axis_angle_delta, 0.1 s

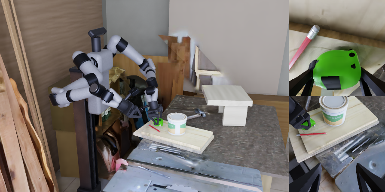R 399 -358 207, 52 60 -61, 76 -65 0, 52. L 434 -95 56, 28 3 -96, -5 100 1, 63. Camera 901 -1661 815, -31 88 -34, 94 34 0

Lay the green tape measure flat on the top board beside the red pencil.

right position: -0.1 -0.5 -0.2; rotation: -0.15 0.62 -0.77 0.7; gripper: 5.3
left position: -0.1 -0.2 -0.1; rotation: -0.78 0.62 -0.07 0.6; gripper: 8.3
